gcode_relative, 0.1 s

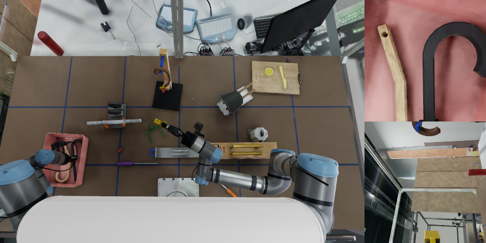R 383 62 403, 50 86 14, 7 12 -99, 7. L 234 681 36, 0 0 -100, 21 -98 0, 14. Camera 146 -32 1460, 23 0 -97, -1 -100 0

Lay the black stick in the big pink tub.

T1 G91 G1 X0.0 Y0.0 Z0.0 A0.0 B0.0 C0.0 S0.0
T2 G91 G1 X0.0 Y0.0 Z0.0 A-0.1 B0.0 C0.1 S2.8
